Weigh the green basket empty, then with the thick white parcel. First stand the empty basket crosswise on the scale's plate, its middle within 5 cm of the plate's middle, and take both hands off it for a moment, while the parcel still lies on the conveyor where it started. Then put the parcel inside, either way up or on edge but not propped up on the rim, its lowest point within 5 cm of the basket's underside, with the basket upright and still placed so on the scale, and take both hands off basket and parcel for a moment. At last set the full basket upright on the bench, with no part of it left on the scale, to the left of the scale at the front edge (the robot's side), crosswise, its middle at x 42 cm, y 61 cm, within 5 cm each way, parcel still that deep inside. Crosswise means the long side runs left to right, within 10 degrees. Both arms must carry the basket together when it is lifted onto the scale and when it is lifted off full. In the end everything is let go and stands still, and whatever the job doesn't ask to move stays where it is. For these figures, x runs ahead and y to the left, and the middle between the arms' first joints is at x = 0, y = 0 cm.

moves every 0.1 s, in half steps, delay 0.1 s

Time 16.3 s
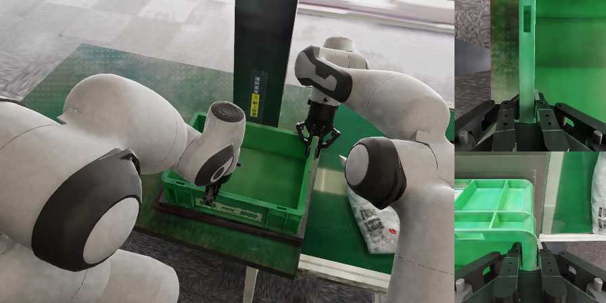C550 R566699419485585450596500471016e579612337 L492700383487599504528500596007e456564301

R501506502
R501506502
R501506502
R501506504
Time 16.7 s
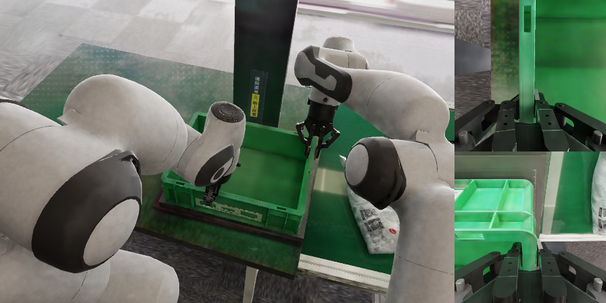C550 R566699419486585450596500472016e579612337 L492700383487599504528500596007e456564301

R501506504
R501504504502498499531 L498500501499500503539
R503504503502498499531 L500500500499500503539
R503504503502500499531 L500498500500502500537
R498496501501500502522 L509500501501502497529
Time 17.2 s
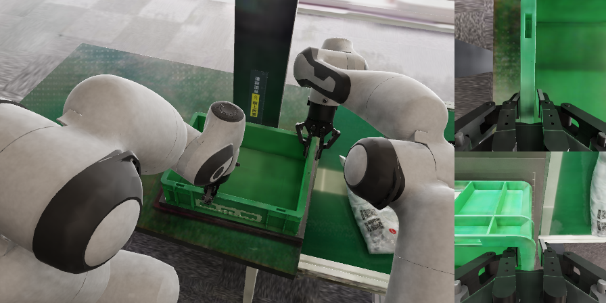C550 R567700419487586450596499473029e579612337 L491700383486599504527500596022e457564300

R498492501501500502513 L505502496499500498521
R497492499 L504500499498500501512e513502494
R499486498 L503488501e513502481
R500478500 L501478502
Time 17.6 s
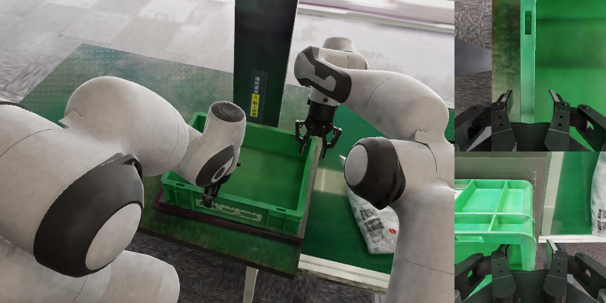C550 R566699419486586450596500472046e579612337 L492699383486599504527500596047e457564299

R504456499 L496456501500502500500
R507444496503500503500 L494444502500506500500
R528446489509500510507 L485444513499514498500
R547458481515498516507 L475456522497522499500
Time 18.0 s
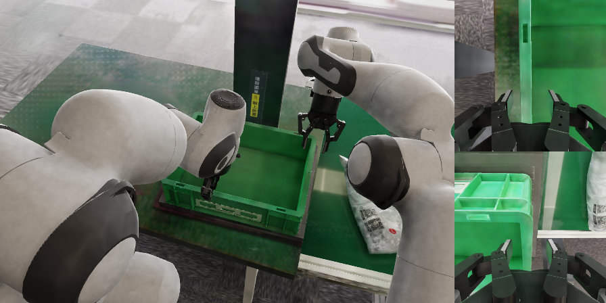C550 R568690419485586452596502473047e580607334 L491690384486599505531500595046e456565292

R561484475520498519512 L465478536495530497500
R561498473521498521507 L459488544496534499500
R559508475520498519511 L454494548497536497500
R561512479520498517506 L456494547497538497500
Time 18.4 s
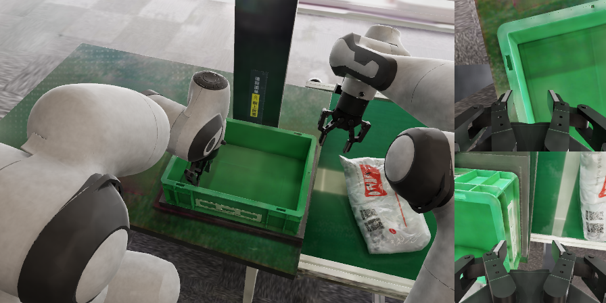C550 R580686415473589464595518475062e588595324 L484685391489599505552502586046e454564292

R562518483517498516507 L455492545497538497500
R557522482515498514500 L456492547496538499500
R557528487512498511500 L456492547496538499500
R557530489511498509500 L456492547497536499500
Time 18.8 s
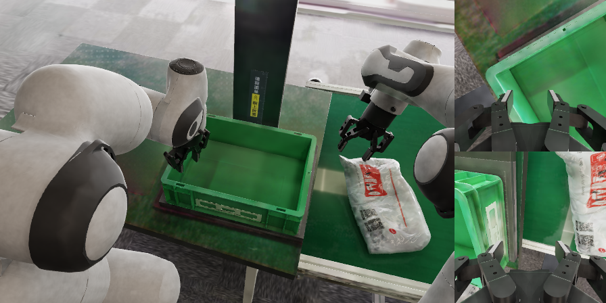C550 R594690411464590474593531479069e595590318 L474684401492600505574503567046e452564297

R555530489511498509500 L455492545497536499500
R558532490512498511500 L455492545497538497500
R560534490512498511504 L456494547495538497500
R560534492511498509500 L456492547495538497500
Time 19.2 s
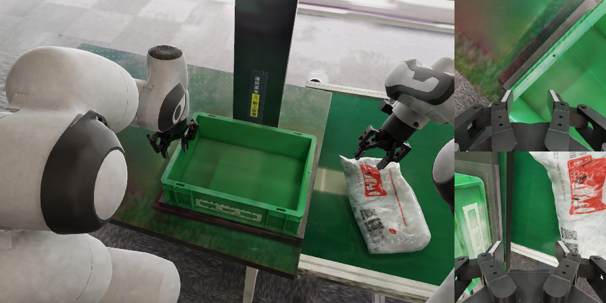C550 R606696409458589481591539484070e601592316 L465682410494600505590503544046e451563304

R558532492511498509505 L458492547496538499500
R556532493511498509500 L458492547497536497500
R558532492510498512511 L457492545497536497500
R560532492509498510509 L457492545495538497500
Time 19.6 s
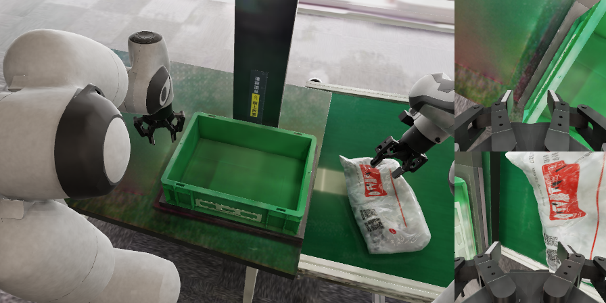C550 R619703407452587487588546488077e608596315 L456680420496600504598503518046e450564312

R560532492511498509506 L464492540496532499500
R558530492511498509500 L470494537497528497500
R558530492512500511500 L475496527497522499500
R560532492510500512500 L477498522497518499500
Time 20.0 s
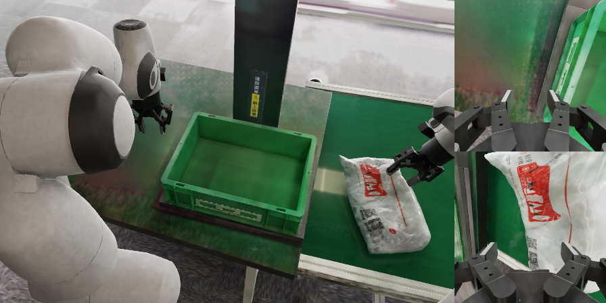C550 R632710404447584493584553493085e616602314 L448679427498600502600502494046e449564319

R560530492509498510500 L481496520497518499500
R558530492509498510500 L482496522497516499500
R551526495509498510500 L479496521497516499500
R548524493509498508500 L481496520499518498500
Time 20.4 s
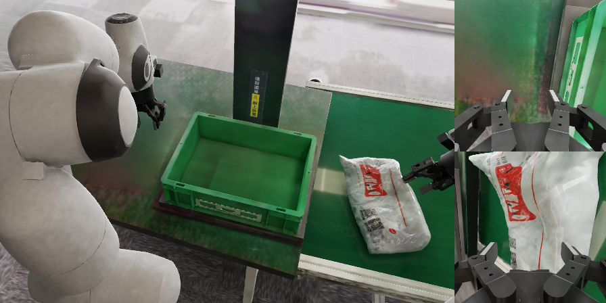C550 R644717402441580499580559497085e623611313 L444678432499600501598501482046e449565323

R539518496508498506500 L484498517499514498500
R529512499506498505500 L484498515497512499500
R523512499504498505500 L493500511497508499500
R525512499504500505500 L500500506
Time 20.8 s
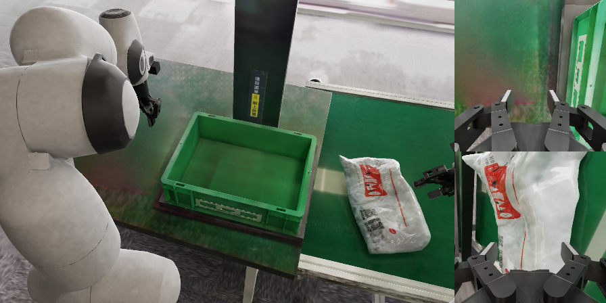C550 R652721401437578502578563501085e628618313 L441677435500600500596500472046e449566326

R524512497
R520510496505500503500
R515506500
R512506498503498503500
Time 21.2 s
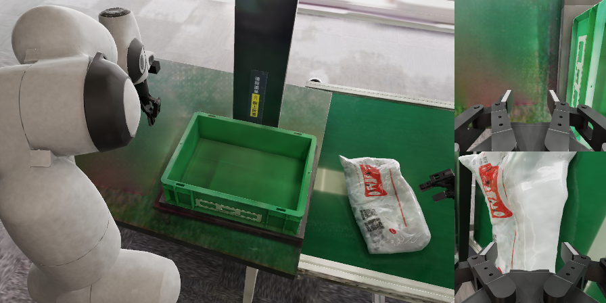C550 R656723400436576504576564502085e630624312 L441678435500600499596500472046e449566326

R513506500
R512506498
R514506498503500501500
R510504497
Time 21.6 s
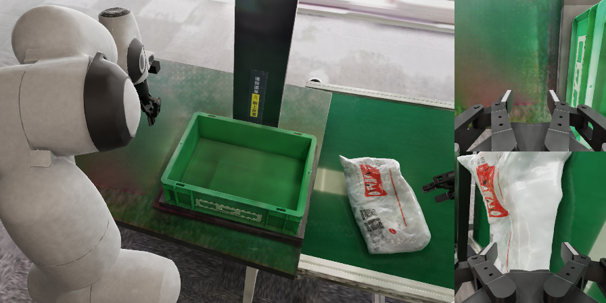C550 R659724400434575505575566503085e631627312 L441678435500600500596500472046e449566326

R506502500
hold
R497498503
hold
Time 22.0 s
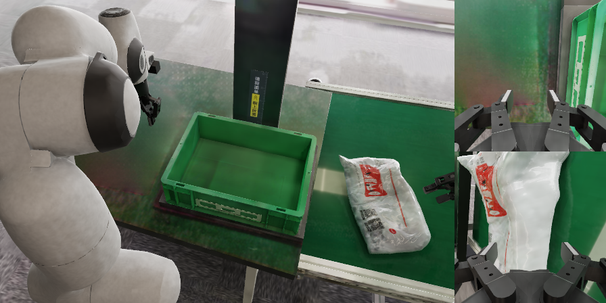C550 R659725400434575505575566504085e631628312 L441678435500600500596500472046e449566326

hold
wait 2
R485518500
R469538501
R461546504
